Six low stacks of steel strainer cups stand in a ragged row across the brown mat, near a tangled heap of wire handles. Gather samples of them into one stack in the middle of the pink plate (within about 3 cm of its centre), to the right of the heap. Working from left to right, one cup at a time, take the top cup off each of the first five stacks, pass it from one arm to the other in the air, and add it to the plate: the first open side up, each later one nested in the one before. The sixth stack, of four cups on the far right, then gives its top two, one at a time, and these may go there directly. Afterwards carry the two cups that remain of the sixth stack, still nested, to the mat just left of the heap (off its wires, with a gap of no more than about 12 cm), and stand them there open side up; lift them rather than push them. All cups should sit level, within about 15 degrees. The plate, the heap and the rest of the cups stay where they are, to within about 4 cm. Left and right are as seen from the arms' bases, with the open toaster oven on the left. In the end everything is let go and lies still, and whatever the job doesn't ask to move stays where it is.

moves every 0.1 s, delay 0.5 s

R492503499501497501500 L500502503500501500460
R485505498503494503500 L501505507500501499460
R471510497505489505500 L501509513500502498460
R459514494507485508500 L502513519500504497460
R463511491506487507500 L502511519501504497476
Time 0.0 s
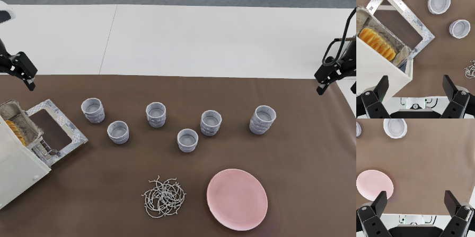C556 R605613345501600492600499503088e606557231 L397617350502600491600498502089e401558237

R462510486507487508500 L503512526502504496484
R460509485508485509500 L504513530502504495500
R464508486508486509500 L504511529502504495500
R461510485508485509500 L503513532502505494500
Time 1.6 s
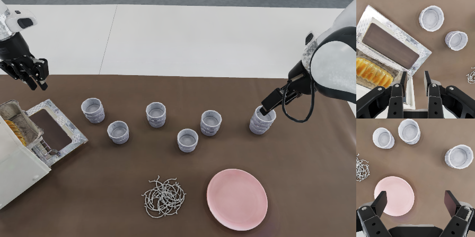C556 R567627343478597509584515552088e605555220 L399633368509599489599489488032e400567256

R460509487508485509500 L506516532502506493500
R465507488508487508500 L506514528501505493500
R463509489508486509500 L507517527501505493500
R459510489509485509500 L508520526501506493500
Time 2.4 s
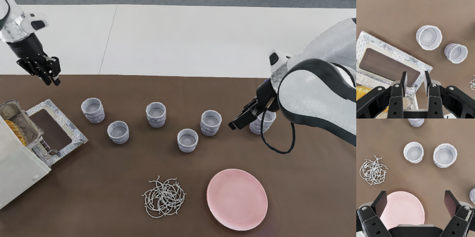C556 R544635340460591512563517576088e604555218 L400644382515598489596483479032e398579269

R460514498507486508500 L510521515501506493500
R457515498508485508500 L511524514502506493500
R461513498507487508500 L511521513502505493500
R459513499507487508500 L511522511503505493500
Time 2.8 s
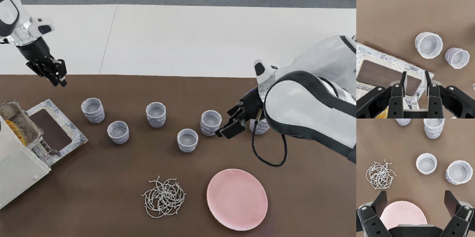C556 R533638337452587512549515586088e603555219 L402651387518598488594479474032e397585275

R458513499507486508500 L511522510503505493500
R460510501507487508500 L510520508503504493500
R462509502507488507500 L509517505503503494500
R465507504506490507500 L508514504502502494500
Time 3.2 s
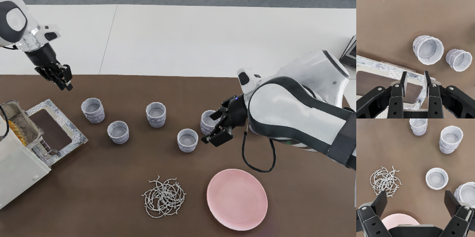C556 R522642335444582510534512593088e601555222 L404658389522597486592475470032e397589278

R469505504506491506500 L508511502502502495500
R473504505505493506500 L507508502502502495500
R477503505504494505500 L507507503503501496500
R482501505503496504500 L506505503503501496500
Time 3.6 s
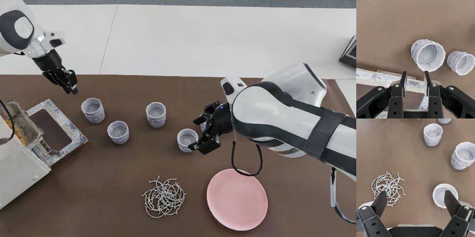C556 R511646333437578506520508598088e598556226 L406665390525596485589472465032e396592280

R484500505503497504500 L506505503502501496500
R484500504503497504500 L506504502502501496500
R483500504503497504500 L505504502502501496500
R483501503502497504500 L505504503502501496500
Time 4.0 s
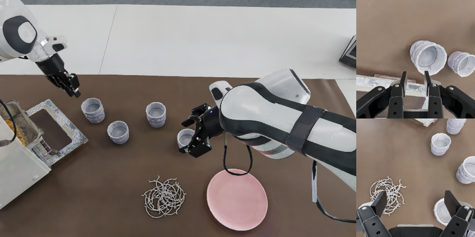C556 R504649332433574503510505599088e596557230 L407668390526595485588470463032e396593281

R483501504502497504500 L505505503502500496500
R486500504502498503500 L505504503502500496500
R488499505502499503500 L505503504502500496500
R490498505 L505502504502500496500
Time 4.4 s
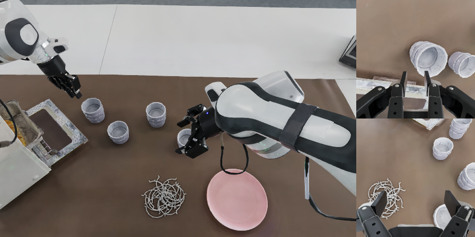C556 R501650332432573502506503600088e595558232 L407670390526595484588470462032e396593281

R491497505 L505501504503500496500
R492498504 L505501504503500497500
R492498504 L504501504502500497500
R493499504 L503500502501500497500
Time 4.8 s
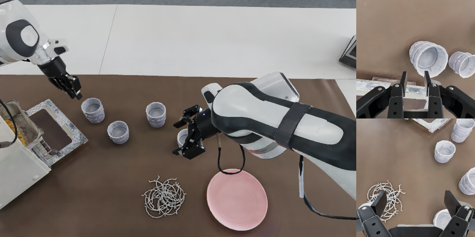C556 R499650332431572501503501600088e594559233 L408671389527595484587469462032e396593281

R495500503 L502499501
R498500502
hold
hold
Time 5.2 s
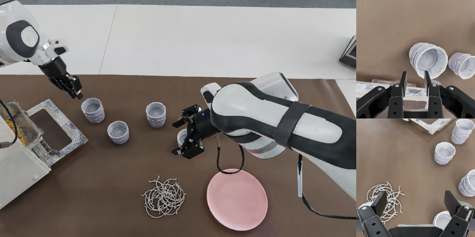C556 R498650332430571502503501600088e594559233 L408671390528595485587468462032e396593281

hold
hold
hold
hold
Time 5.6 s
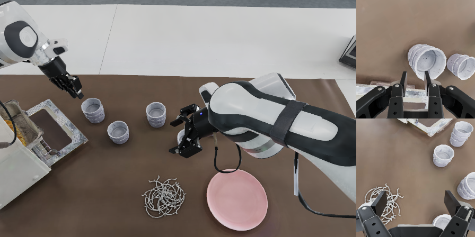C556 R497650333429571502503500600088e593559234 L409671391530594486586467462032e395593281

L502506499
L503513498
L505521497
L507527496
L507526496
L507524496500501501500
L505515498
L503508499
L502503500
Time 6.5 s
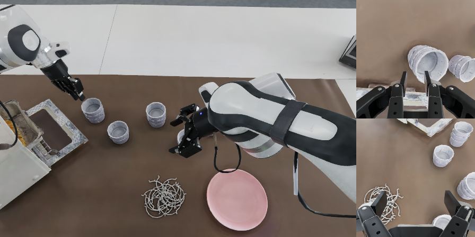C556 R496650333429571502503500600088e593559234 L409675390530594486586467462032e395593281

hold
L500500501501500501468
L501500501501500501468
L500500500500500501469
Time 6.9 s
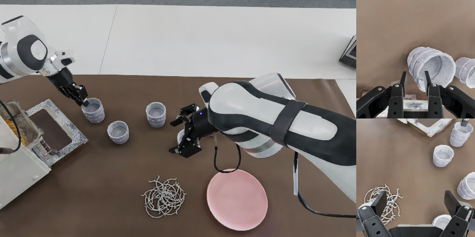C556 R496650333429571502503500600088e593559234 L411682389530594486586466462032e396593281

L500500499500500501485
L499500499500500501493
L498500499500500501493
L498500499500500501493
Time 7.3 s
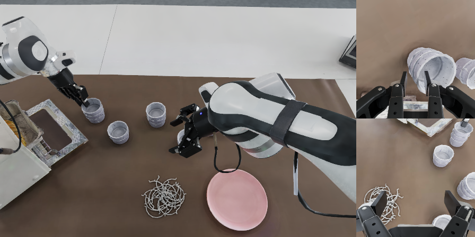C556 R496650333429571502503500600088e593559234 L411682389530594486586467462024e396593281

L498500499
L498499499
L498499499
L498500499
L499493499
L500487499
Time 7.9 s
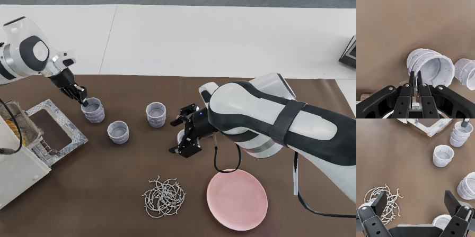C556 R496650333429571502503500600088e593559234 L412682389530594486586467461008e396593281

L500481499
L501476498
L502466496499498500493
L504457494498496500493
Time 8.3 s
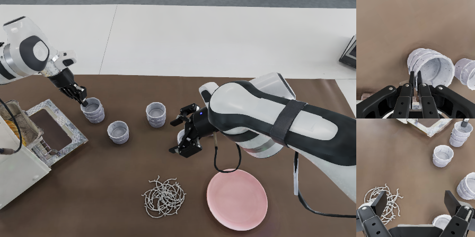C556 R497650333429571502503500600088e593559234 L412682389530595486586467461008e397592281

L518454483498492500493
L532453473498488499493
L542466465497488499493
L545479460497489499493
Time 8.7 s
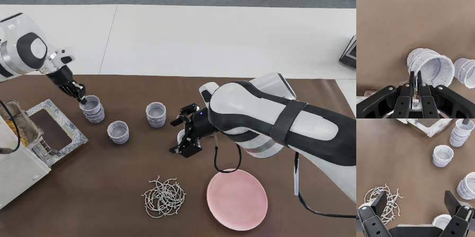C556 R497650333429571502503500600088e593559234 L411678390529595488586468461008e397591279

L544490460498490499493
L530496471499493499493
L529498472499493499493
L532496472499492499493
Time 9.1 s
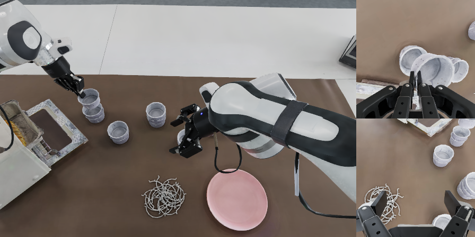C556 R497650333429571502503500600088e593559234 L416667387530595490589469466008e398584275

L538495470499491499493
L532494476500493499493
L534493475500494499493
L535492474500493499493
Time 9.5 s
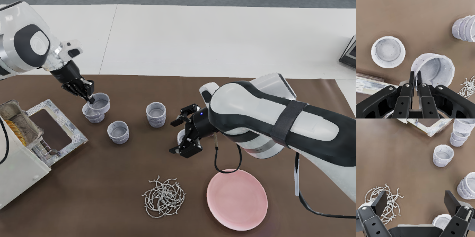C556 R497650333429571502503500600088e593559234 L427663378530595491591468473008e402575265

L540493471500492499493
L532493477500493499493
L534493476500493499493
L535492475500493498493
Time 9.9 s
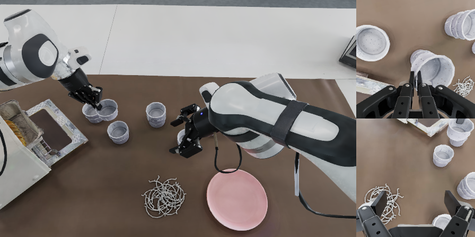C556 R497650333429571502503500600088e593559234 L435663370531595492592469478008e405570259

L540492472500492498493
L532492478500494499493
L534492476500494499493
L536491475500493499493
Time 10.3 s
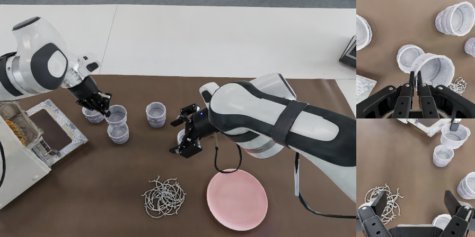C556 R497650333429571502503500600088e593559234 L444663363531595494593469483008e407566252

L541492472500492499493
L533492479500494499493
L535491477500494499493
L536491476500493499493
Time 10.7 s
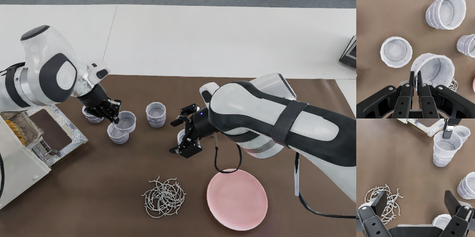C556 R497650333429571502503500600088e593559234 L452663356531595496594468488007e408563246

L541491473500492498493
L534491479500494498493
L532491479500494499493
L529491482500494499493
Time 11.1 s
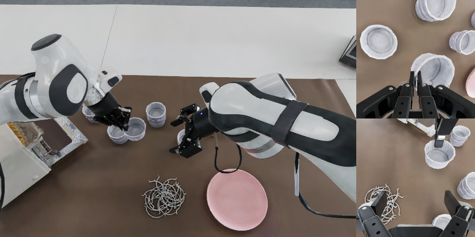C556 R497650333429571502503500600088e593559234 L461662349531595497595468493007e410560241

L529491483500494499493
L528491484501495499493
L526491486501495499493
L520492490500496499493
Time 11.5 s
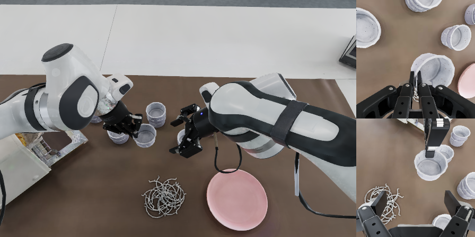C556 R497650333429571502503500600088e593559234 L470662342532595499595468498007e411559236

L518492491500497499493
L516492493500497499493
L517492493500497499493
L518491493500497499493
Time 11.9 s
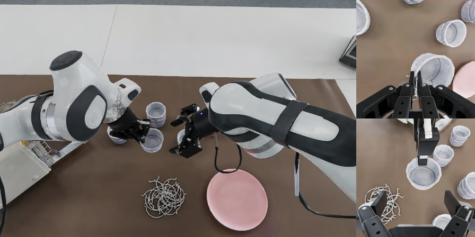C556 R497650333429571502503500600088e593559234 L476662337532595500595468502007e411558233

L519491493500497498493
L518491493
L515491494
L513491496
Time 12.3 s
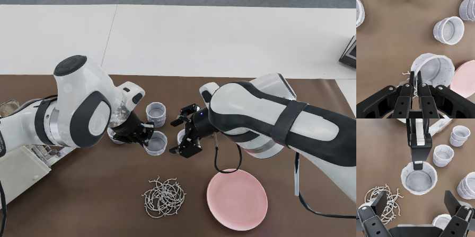C556 R497650333429571502503500600088e593559234 L478662335532595501595468504007e412558231

L512491497
L512491498
L512492498
L512492498
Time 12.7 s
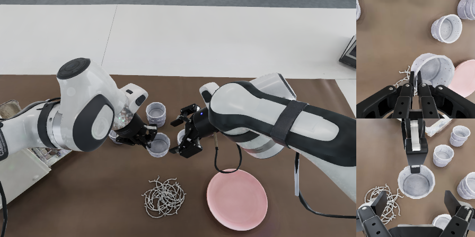C556 R497650333429571502503500600088e593559234 L480662333532595501595468505007e412557231

L510493499
L506494500
L503496502
L501498503
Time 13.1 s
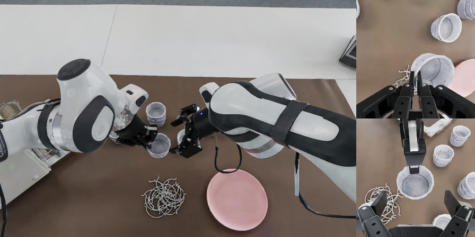C556 R497650333429571502503500600088e593559234 L481661333532595502595468505007e412557230

L500499503
L500500503
L500500503
L500501502
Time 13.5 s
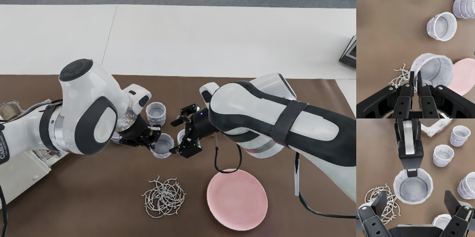C556 R497650333429571502503500600088e593559234 L483660331533594502594467506007e412557229

hold
hold
L501502500
L501502500
hold
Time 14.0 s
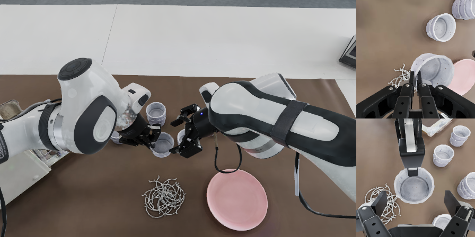C556 R497650333429571502503500600088e593559234 L483659332533594503594467506007e412557229

hold
hold
hold
hold
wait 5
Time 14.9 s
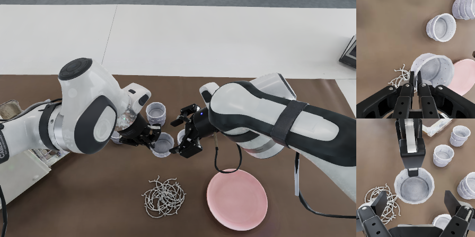C556 R497650333429571502503500600088e593559234 L483659332533594502594467507007e412557229

R494505500
R489510500
R481518500
R474525500
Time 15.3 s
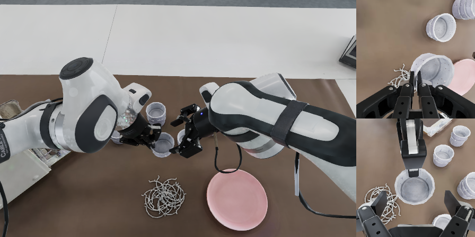C556 R497650333429571502503500600088e593559234 L484660332533594502594467507007e412557230

R471528501
R471528504
R476520507
R482513509
R486507509
R488505508
R489504507
